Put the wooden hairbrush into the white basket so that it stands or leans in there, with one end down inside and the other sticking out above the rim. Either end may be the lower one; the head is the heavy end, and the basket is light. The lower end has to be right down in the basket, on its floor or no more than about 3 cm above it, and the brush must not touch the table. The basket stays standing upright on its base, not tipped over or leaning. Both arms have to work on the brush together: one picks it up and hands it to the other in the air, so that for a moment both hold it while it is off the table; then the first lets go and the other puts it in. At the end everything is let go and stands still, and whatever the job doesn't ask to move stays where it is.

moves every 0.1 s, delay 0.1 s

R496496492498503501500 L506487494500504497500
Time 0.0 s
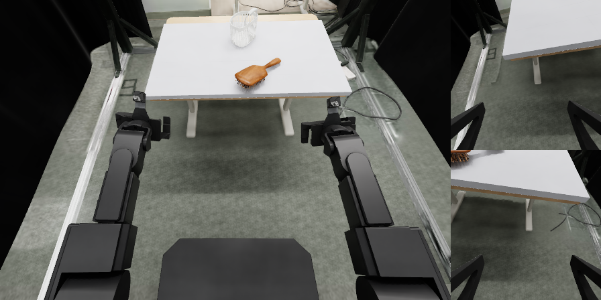C561 R573634349507556583599484502099e581607232 L437628351489553584598519501099e432606233

R490493484496506503500 L511474489500509495500
R484488479498507505500 L511461486503511495500
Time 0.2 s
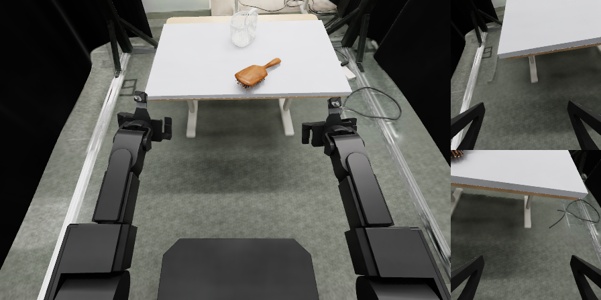C561 R574634348510559580599484499099e580607232 L440627350495555583599515496099e431606233

R480487478498507506500 L507457486503510495500
R485487479498507504500 L508461485502509496500
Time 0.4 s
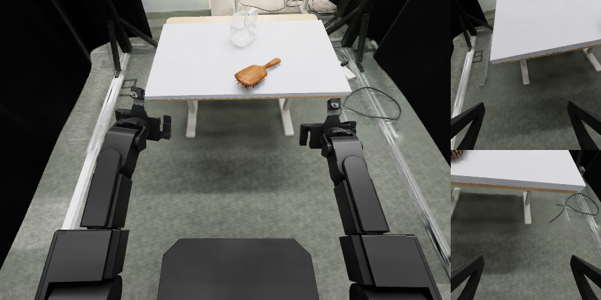C561 R571633343512561578599487495099e577608229 L442621347504555584599510488099e428605231

R487485480498508504500 L509461486503509496500
R486486479498508505500 L510462485502510495500
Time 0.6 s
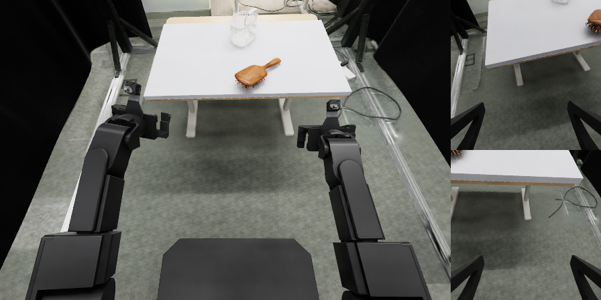C561 R569631340515564576599488490099e573609226 L445614345512554583598506481099e426604229

R485487480498507505500 L509464485502509496500
R487488479497508504500 L509463485503509496500
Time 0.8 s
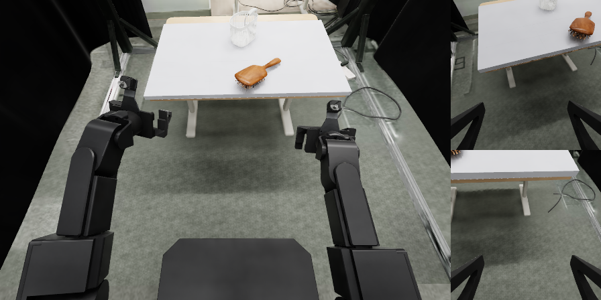C561 R567630336518566573598490485099e569610224 L448608342521553582597502474099e423604229

R486487479498508505500 L511463484502510495500
R483487480498507506500e490500490 L510465485502510496500
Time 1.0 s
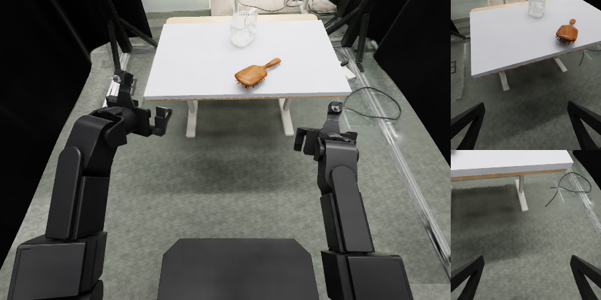C561 R566628332521568570597492479099e565610222 L451602339529552580595498468099e421603228

R485488478497507504500e495500491 L510463486503510496500
R482486480498505503500 L511462486502510495500
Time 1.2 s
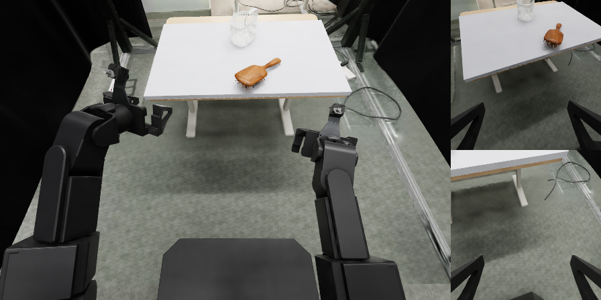C561 R564626328523571566596495472099e563610221 L454597336537551578592493461099e419602228

R486487480498506504500 L510461487503510496500
R482488479498506505500e490500493 L510460488504510496500
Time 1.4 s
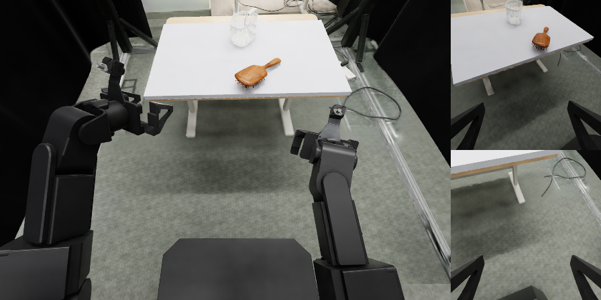C561 R563625324526573563595494468099e562610219 L456591333545549574588489454099e417601229

R481488480497506505500e495500495 L511462487503510496500
R484488482498504503500 L510464488503509496500
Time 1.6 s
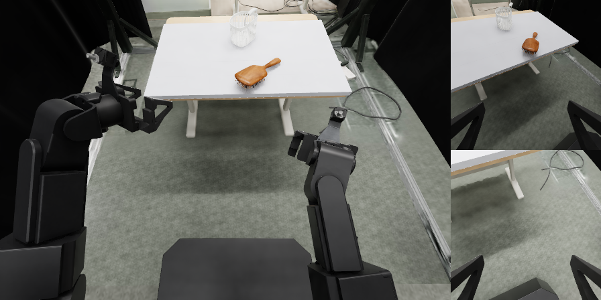C561 R559623319527577559592497462099e560610218 L460583330554546570583485446099e415599231

R490491489500503502500 L506474492503505498500
R488494488499503503500e499500498 L504479493502504499500
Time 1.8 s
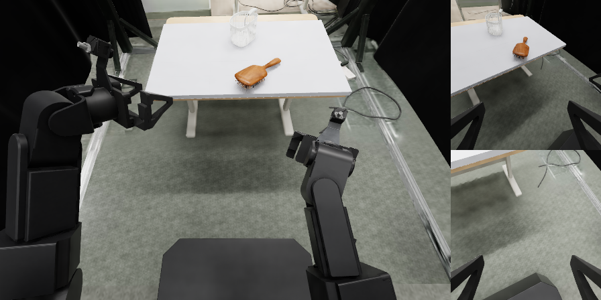C561 R559621317529576558591496460099e559610218 L461579329558544568580483443099e414599232

R488494488498503504500e502500500 L505481492501505498500
R489492491499501502500 L505478493503505498500
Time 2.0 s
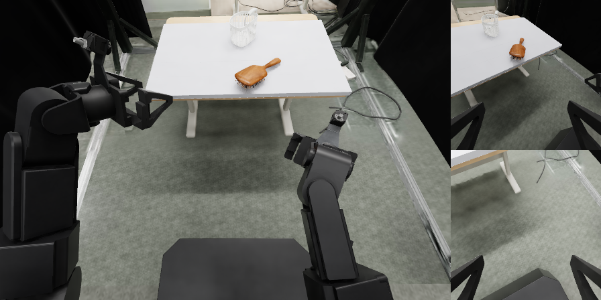C561 R556621314527579555590499457099e558610218 L463576327562543566578482439099e413598233

R497492492 L504482494502504499500
R494495492500501502500 L503486494501503499500
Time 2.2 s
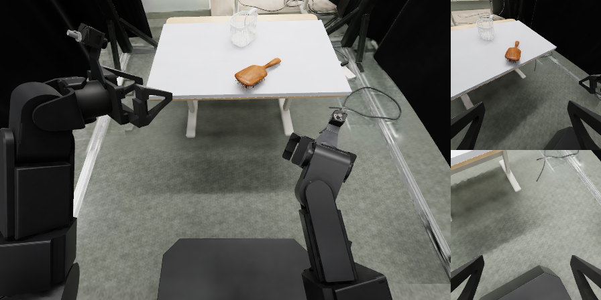C561 R557620313529579554589498455099e558610218 L464573326564542564576481437099e412598234

R494496492499501502500e504500499 L503486495502502499500
R493496493499502502500e504500501 L503488495502502499500e488492502
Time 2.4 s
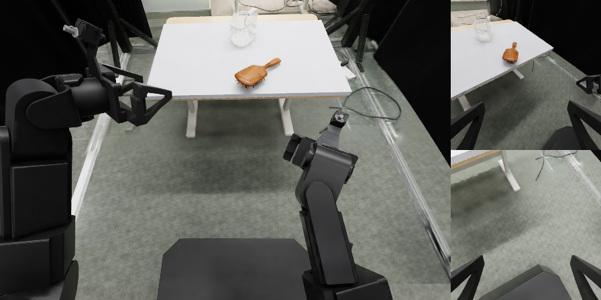C561 R556620312529580553589499454099e558610217 L464572326565542564575480436099e412597235

R493494496 L503488495502503499500e486491503
R498493497501500500500 L502490494501503501500
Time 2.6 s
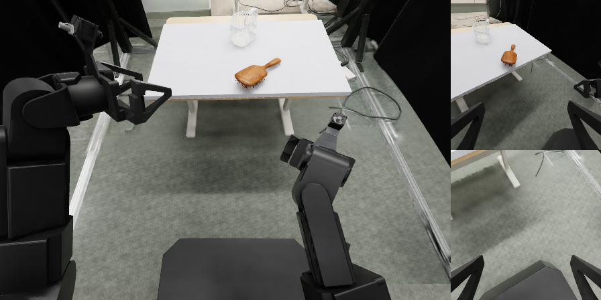C561 R555620311528581552588499453099e558610218 L464570325566540563574480435099e410596235

R498494496501501500500 L504489495501503500500
R498495497 L504491496
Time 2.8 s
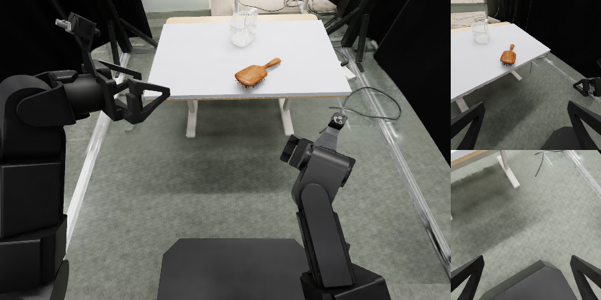C561 R555619310529580552588499452099e558610218 L464569325567540562573479435099e409595235

R496497497e502500500 L502494497
R497498497 L501496497
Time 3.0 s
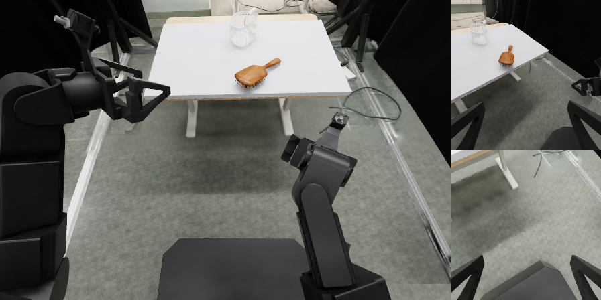C561 R555619310530580552587499451099e558610218 L465568325568540562572479434099e409595236

R497497499 L501496497
R500497499 L501496497
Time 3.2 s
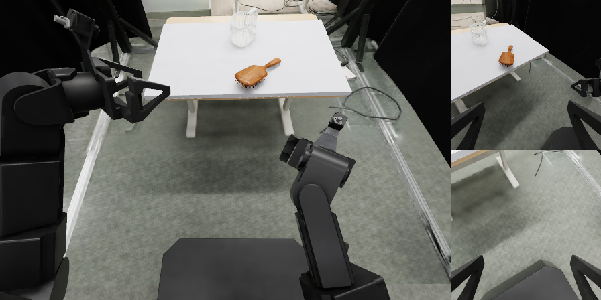C561 R554619310529581552587500451099e558610218 L465568325568540562572480434099e408595236

R500498499 L501496497
R500498499 L501497498
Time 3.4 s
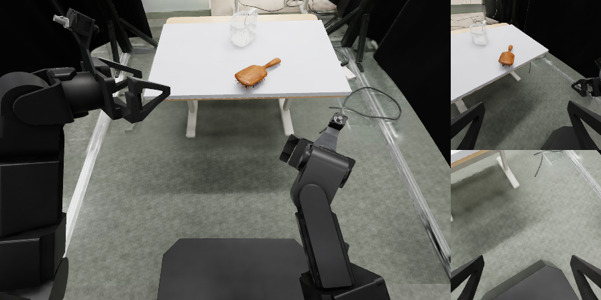C561 R554618310529580552587500452099e558610218 L465568325568540562572480434099e408595236

L501498499
hold
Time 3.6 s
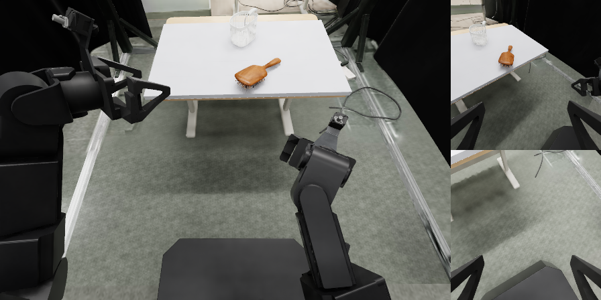C561 R554618310529580552588500452099e558610218 L465568324568540562572480433099e408595236

hold
hold
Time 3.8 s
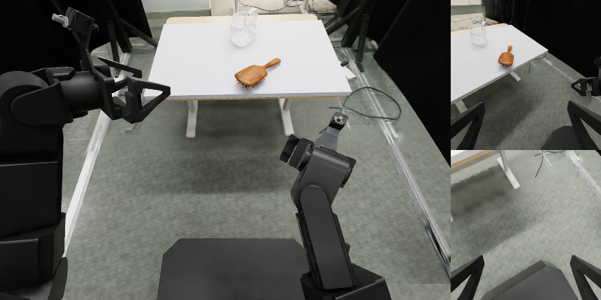C561 R554618310529580552588500452099e559610218 L465567324568540562572481433099e408595236

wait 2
B504503498
B508505496
B513507495
B516509496
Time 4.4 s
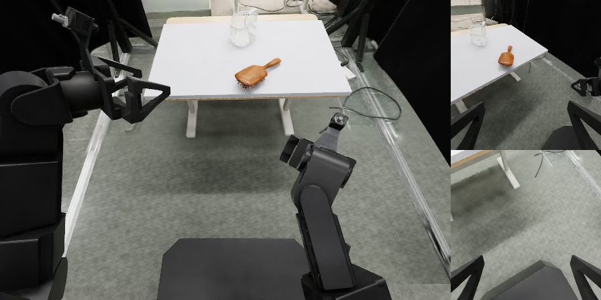C561 R554618310529580552588500452099e559610218 L465567324568540562572481433099e408595236

B518510495
B519511495
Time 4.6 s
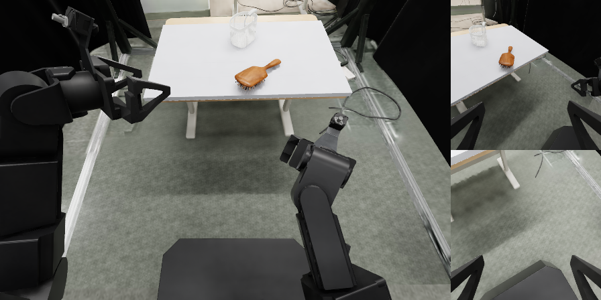C561 R554618310529580552588500452099e559610218 L465567324568540562572481433099e408595236

B519511495
B519511495
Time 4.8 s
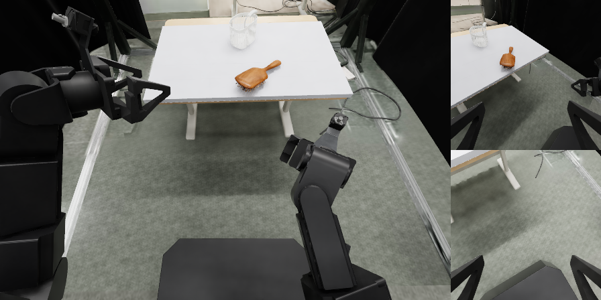C561 R554618310529580552588500452099e559610218 L465567324568540562572481433099e408595236

B518510495
B518510495
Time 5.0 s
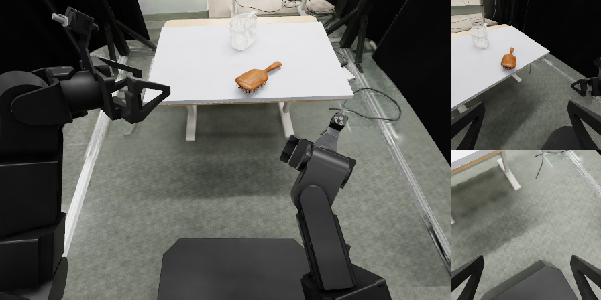C561 R554618310529580552588500452099e559610218 L465567324568540562572481433099e408595236

B518510495
B518510495
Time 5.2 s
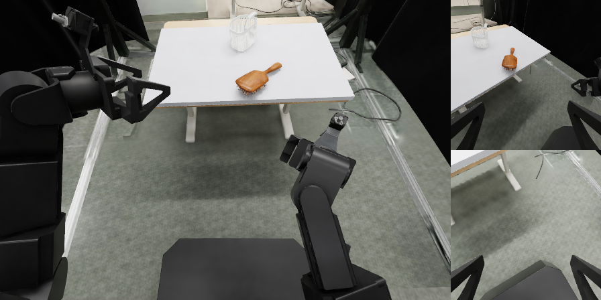C561 R554618310529580552588500452099e559610218 L465567324568540562572481433099e408595236

B518510495
B519511495
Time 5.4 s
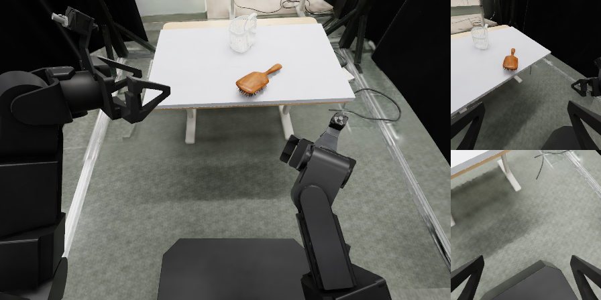C561 R554618310529580552588500452099e559610218 L465567324568540562572481433099e408595236

B519511495
B519511495
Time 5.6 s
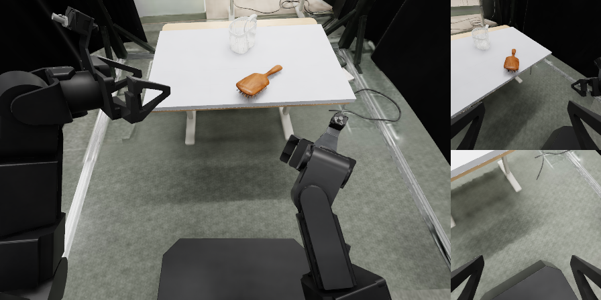C561 R554618310529580552588500452099e559610218 L465567324568540562572481433099e408595236

B518511495
B518510495
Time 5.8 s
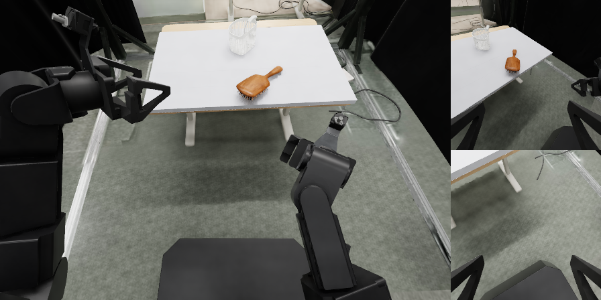C561 R554618310529580552588500452099e559610218 L465567324568540562572481433099e408595236

B518510495
B518510495
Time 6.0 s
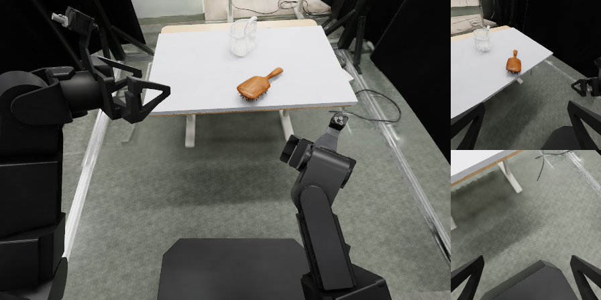C561 R554618310529580552588500452099e559610218 L465567324568540562572481433099e408595236

B518510495
B519510495
